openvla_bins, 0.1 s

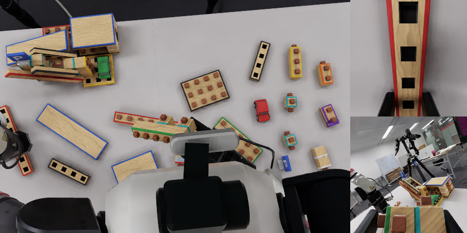R 22 44 994, -80 -60 -3, 48 -66 57, 75. L -470 100 1205, 0 16 99, 90 -42 7, 31. Camera 1224, 0 -15 -99

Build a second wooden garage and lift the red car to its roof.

128 128 128 128 128 128 97 128 128 125 128 128 128 0
